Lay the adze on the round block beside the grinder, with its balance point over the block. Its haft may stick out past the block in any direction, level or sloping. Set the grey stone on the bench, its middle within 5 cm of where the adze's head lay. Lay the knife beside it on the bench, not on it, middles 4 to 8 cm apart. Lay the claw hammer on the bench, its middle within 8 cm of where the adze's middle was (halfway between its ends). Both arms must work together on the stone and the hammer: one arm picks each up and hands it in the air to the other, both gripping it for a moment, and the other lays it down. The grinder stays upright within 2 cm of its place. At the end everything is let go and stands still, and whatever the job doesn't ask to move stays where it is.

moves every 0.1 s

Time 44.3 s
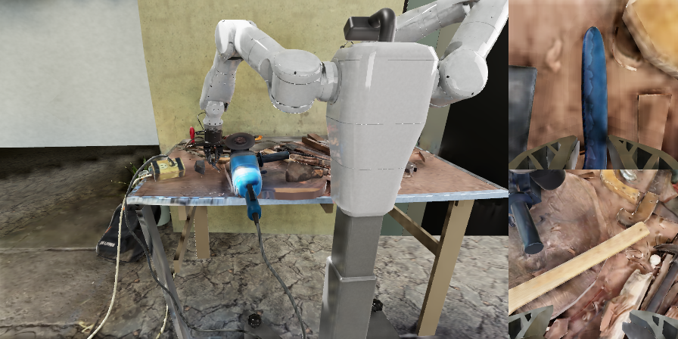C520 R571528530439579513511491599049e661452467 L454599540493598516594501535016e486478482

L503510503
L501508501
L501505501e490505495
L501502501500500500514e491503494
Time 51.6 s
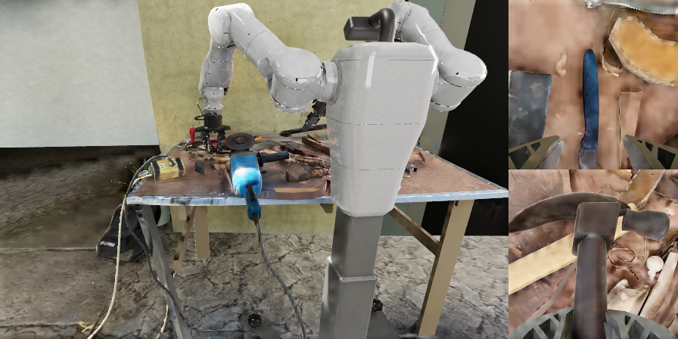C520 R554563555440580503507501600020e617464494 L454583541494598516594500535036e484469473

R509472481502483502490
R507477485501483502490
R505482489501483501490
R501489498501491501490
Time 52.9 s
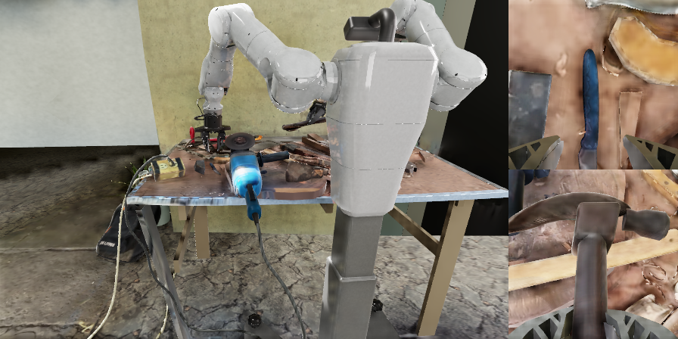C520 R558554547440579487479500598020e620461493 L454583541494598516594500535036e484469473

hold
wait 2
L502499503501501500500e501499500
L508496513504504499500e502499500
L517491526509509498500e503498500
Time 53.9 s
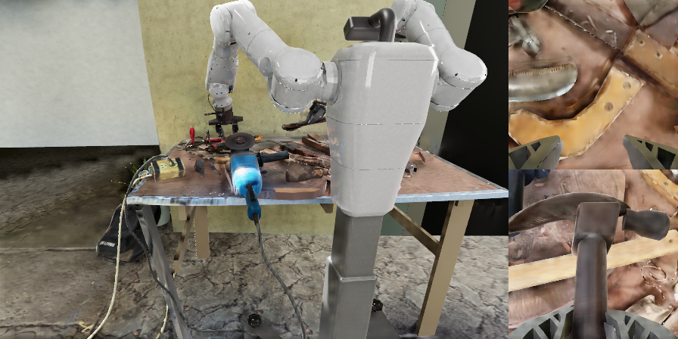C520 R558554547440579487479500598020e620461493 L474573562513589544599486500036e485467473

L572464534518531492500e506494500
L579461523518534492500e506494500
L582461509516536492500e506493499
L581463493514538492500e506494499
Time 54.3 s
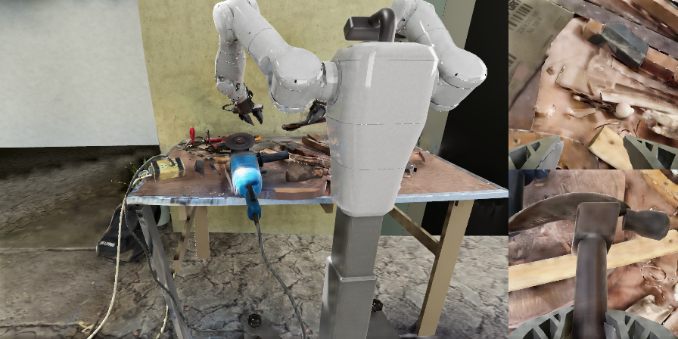C520 R558554547440579487479500598020e620461493 L507557569548573548582481446036e487465473

L575466479512538494500e506494499
L565472468509537496500e506494499
L553477462507535496500e505495499
L540483461505531498500e505496500
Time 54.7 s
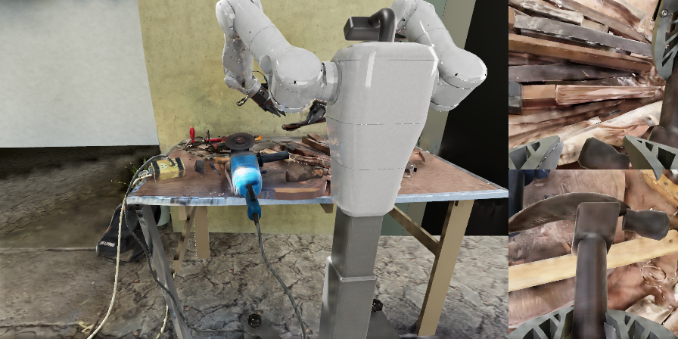C520 R558554547440579487479500598020e620461493 L532547555573564523541486410036e489463472

L528488465503526500500e504496499
L519492473502519500500e503497500
L510495485502511500500e502498500
L505498494501504500500e502499500
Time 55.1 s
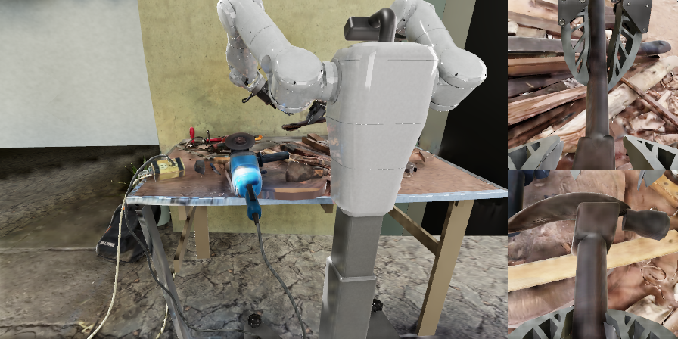C520 R558554547440579487479500598020e620461493 L538544545577564507519489402036e490462472

L502499499
hold
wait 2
R489491500
R478482500
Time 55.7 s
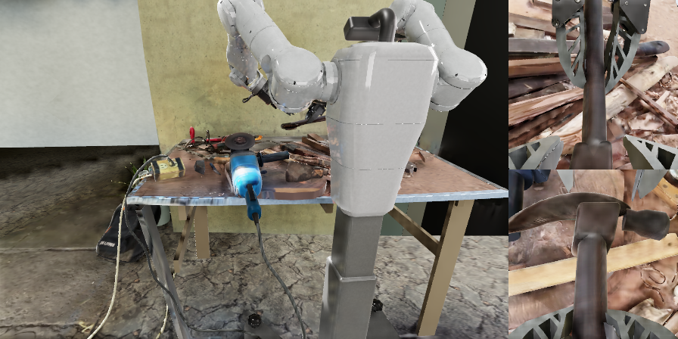C520 R555552547440579487479501598020e619461492 L539544545577564507518489402036e490462472

R467473498
R464470497
R474479498
R488490500
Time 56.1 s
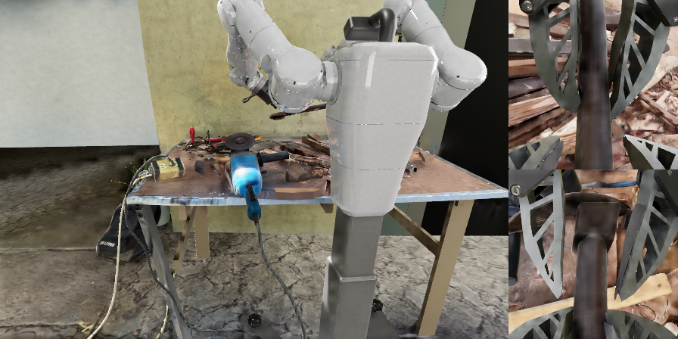C520 R543542546440579487479500598020e614459490 L539544545577564507518489402036e491462472

R498499500
hold
hold
hold
L500500500500500500463
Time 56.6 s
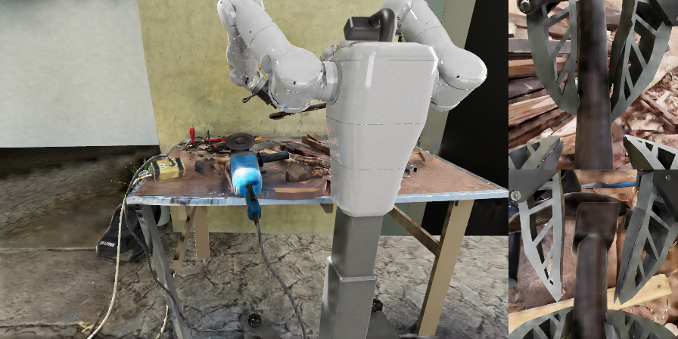C520 R543542546440579487479500598020e613459490 L539544545577564507518489402029e491462472

L500500500500500500463
L500500500500500500479
L500500500500500500480
L500500500500500500480
L500500500500500500480
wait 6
R500500500500500500519
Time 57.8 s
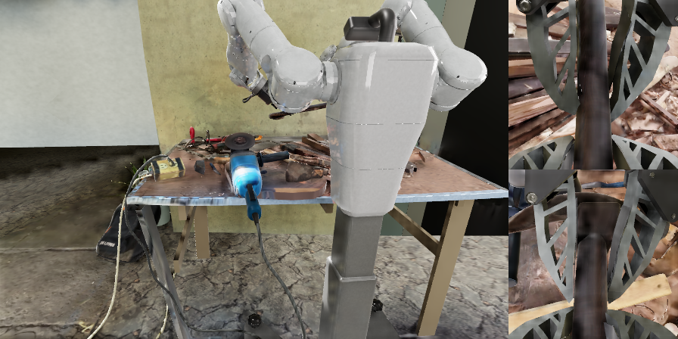C520 R543542546440579487479500598021e613459490 L539544545577564507518489402020e491462472

R500500500500500500519
R500500500500500500515
hold
hold
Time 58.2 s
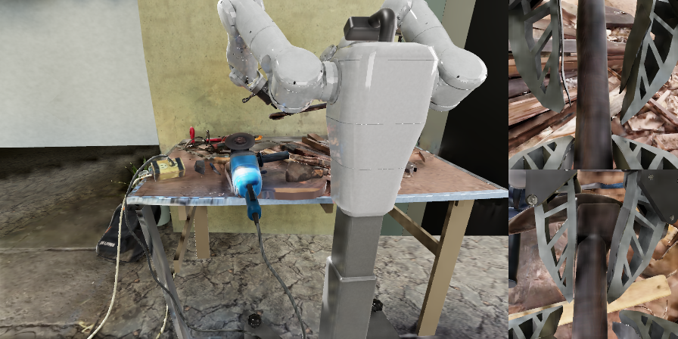C520 R543542546440579487479500598037e614459490 L539544545577564507518489402020e491462472

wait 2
R509484502
R518467503
R518451507
R513445506
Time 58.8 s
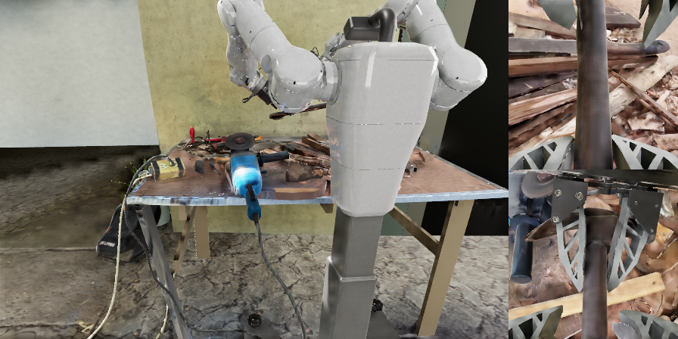C520 R548528547440579486479501598037e617455487 L539544545577564507518489402020e491462472

R506465505
R502488503
hold
hold
L500500503500498499490e499501500
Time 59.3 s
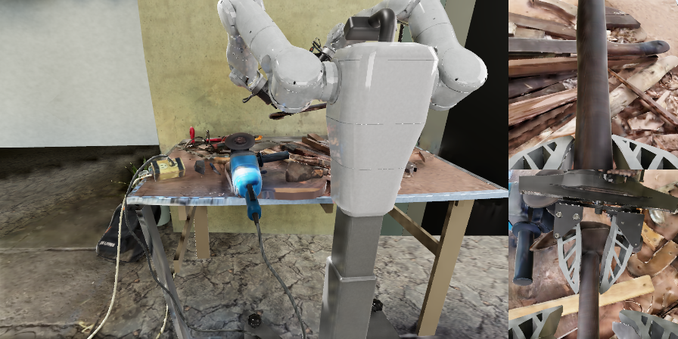C520 R549522548440579487479500598037e618454485 L539544545577564507519489402020e490462472

L497499511501495498490e498501500
L492499522503489498490e496503499
L485498533504483497490e493503498
L477497540505479496490e491505498
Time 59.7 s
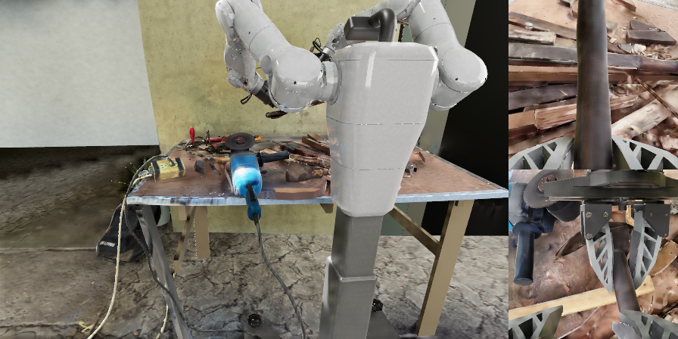C520 R549522548440579487479500598037e618454485 L535543556577559525536492407020e489463472

L467498547505474496490e490506498
L456499549505471495490e489507497
L444501549504468496490e488508497
L431505546503464497490e487509496
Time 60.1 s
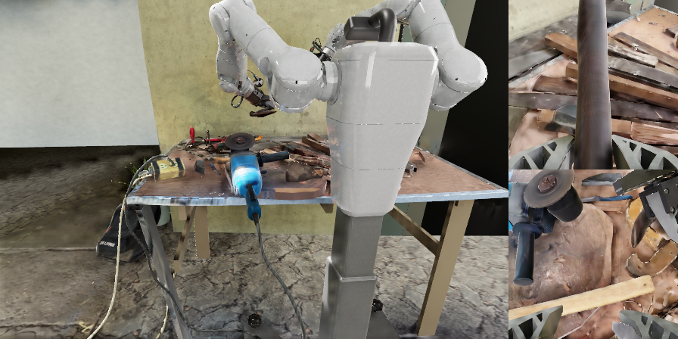C520 R549522548440579487479500598037e618454485 L515542577560552561574494433020e484466471

L420508539502463497490e486509496
L410514528499462497490e486511496
L401519517498460498490e486511495
L398523503496460498490e486511495
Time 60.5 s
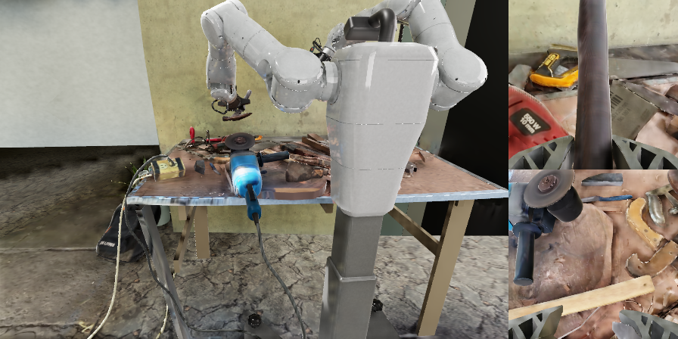C520 R549522548440579487479500598037e618454485 L477548588518551584598489485020e479470469

L399529488494462498490e487511495
L402532475492463499490e488511494
L409535463490464499490e488510494
L420535454490467499490e489510494
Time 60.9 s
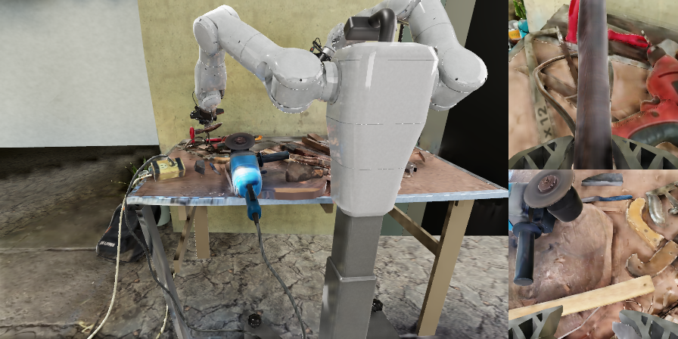C520 R549522548440579487479500598037e618454485 L438563576475562574590488541020e474474466

L431534448490470499490e490509494
L442532445489473499490e491509494
L453528447489476499490e492508495
L464522452490480499490e493507496
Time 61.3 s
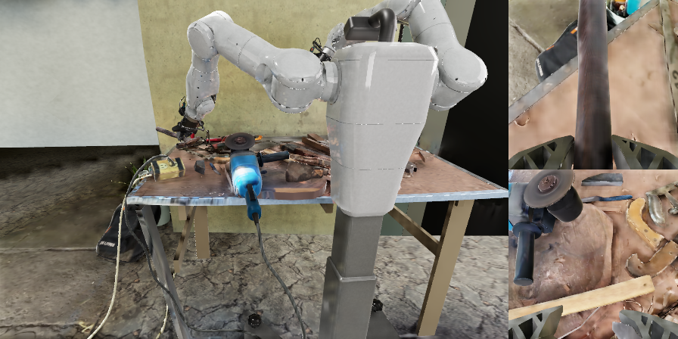C520 R549522548440579487479500598037e618454485 L416576553452573549567495574020e470478464

L473517460492485499490e495505496
L481512470494489500490e496504497
L488507482496494501490e498502498
L494502493e499501499
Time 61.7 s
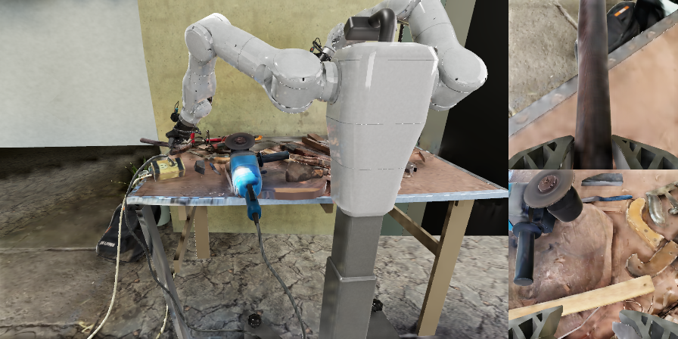C520 R549522548440579487479500598037e618454485 L410581543448577536557500582020e469479463

L496499498
L496498499
L496498499
L497498499
L498499499
hold
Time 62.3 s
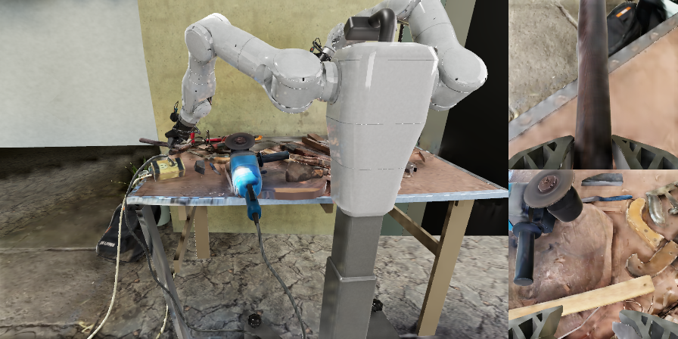C520 R549522548440579487479500598037e618454485 L409580542447577536557501582020e469480464

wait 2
L499504500500492500490
L499509499500484500490
L502512502500483500490e499520512
L502512503501483500490e494527507
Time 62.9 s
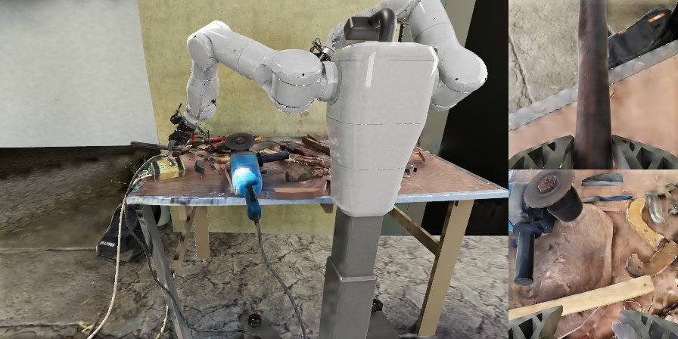C520 R549522548440579487479500598037e618454485 L408584541439576523537501593020e469485467

L503513503501482499490
L503514503501482499490
L503515503501490499490
L503516502
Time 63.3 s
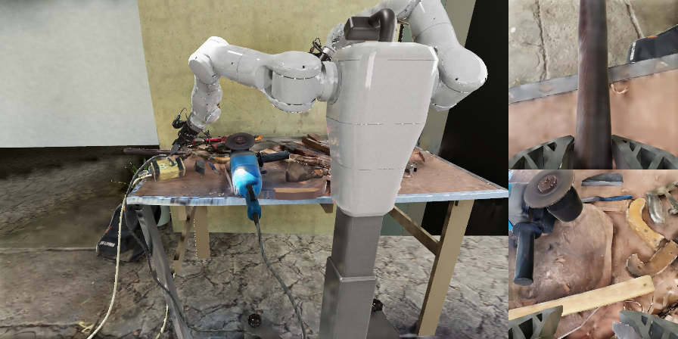C520 R549522548440579487479500598037e618454485 L409589542437577512518500598020e468494471

L500516500e495517498
L500516500e494519497
L502517500
L501515500
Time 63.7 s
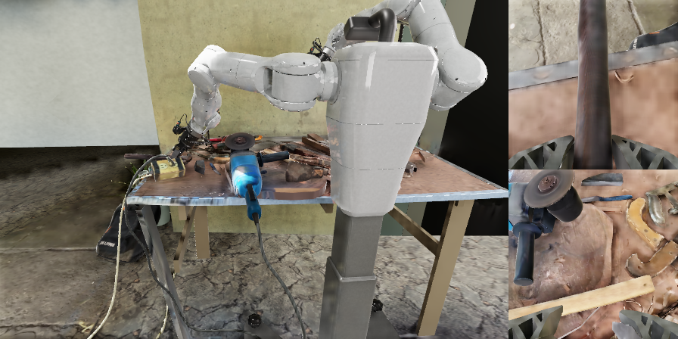C520 R549522548440579487479500598037e618454485 L409595542437577511518500598020e467500470

L500512500
L501511501e497514498
L502509501e496514496
L502508500
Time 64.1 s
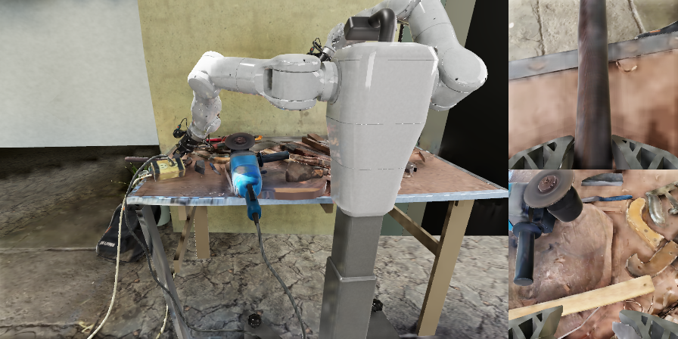C520 R549522548440579487479500598037e618454485 L409598542437577512518500598020e466504470

L501504500500500500514
L500501500500500500514
L502501501500501500511
L503502500
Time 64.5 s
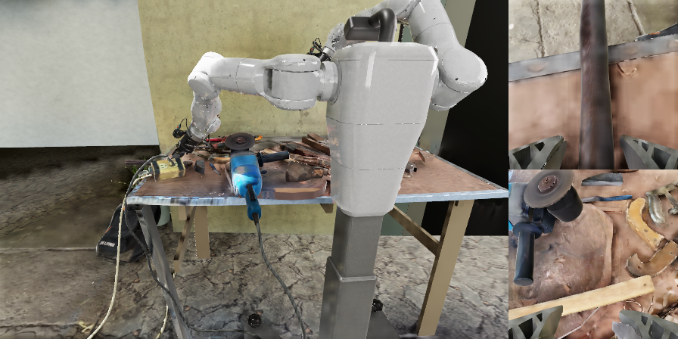C520 R549522548440579487479500598037e618454485 L408598542436576512518500598032e466505470

L503503499
L501502499
L500502499
L500490499
L500477499
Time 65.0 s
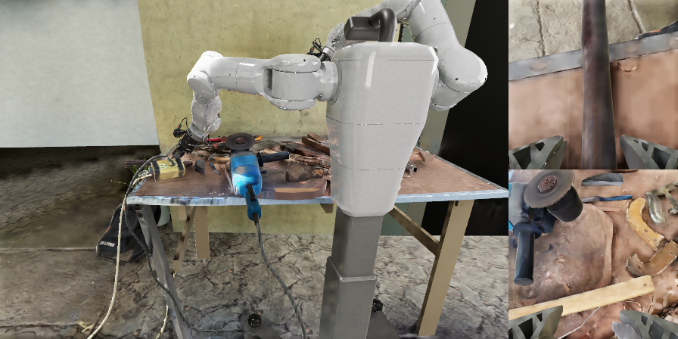C520 R549522548440579487479500598037e618454485 L409596541437576512518500598032e466503469

L500461501
L501454501
L501450503
L501450503e493488484
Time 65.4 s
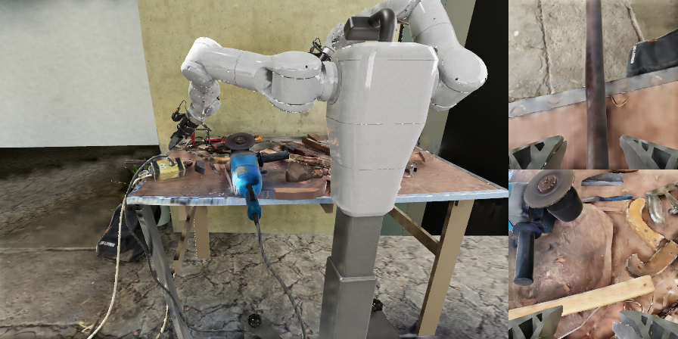C520 R549522548440579487479500598037e618454485 L409578541436576511518501598032e463496464

L500470502e495496489
L502492503
hold
hold
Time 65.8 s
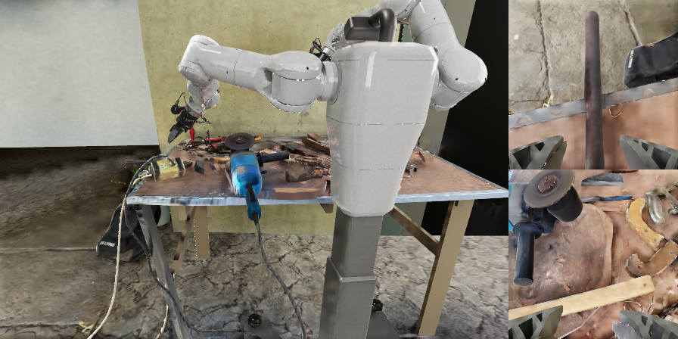C520 R549522548440579487479500598037e618454485 L409573542436576512518500598032e462495461

hold
hold
hold
hold
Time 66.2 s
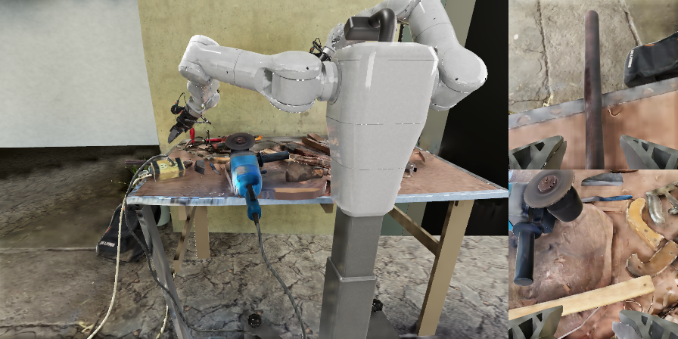C520 R549522548440579487479500598037e618454485 L409573542436576512518500598032e462495461

hold
hold
hold
hold
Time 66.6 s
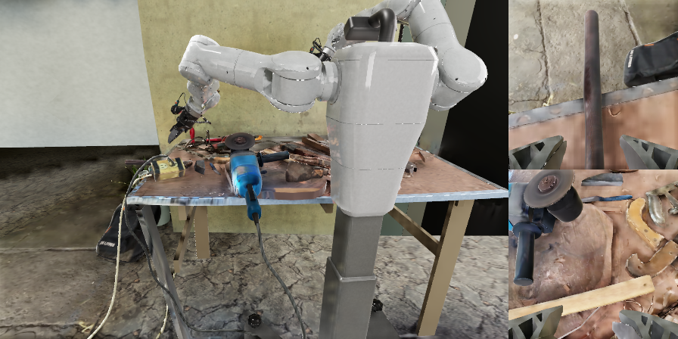C520 R549522548440579487479500598037e618454485 L409573542437576512518500598032e462495461

hold
hold
hold
